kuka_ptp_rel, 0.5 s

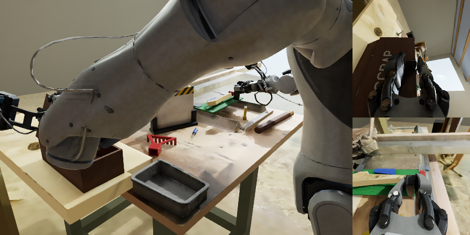R joints -63 -18 31 -125 -17 47 -15, 456 -265 106, 97 5 -25, 5 -100 0, 20. L joints 48 9 -17 -85 -77 -43 -15, 455 565 228, 97 -24 -10, 1 -38 93, 25. Camera -155 789 427, 64 -67 -37, -73 -69 0

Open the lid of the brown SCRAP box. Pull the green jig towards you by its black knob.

R: PTP_REL {A1 -2.59, A2 2.12, A3 0.02, A4 -2.44, A5 1.23, A6 0.88, A7 -3.14}
R: GRIP(0.0)
L: PTP_REL {A1 -1.07, A2 -5.71, A3 2.48, A4 11.99, A5 -26.15, A6 1.62, A7 -23.30}
L: GRIP(12.7)
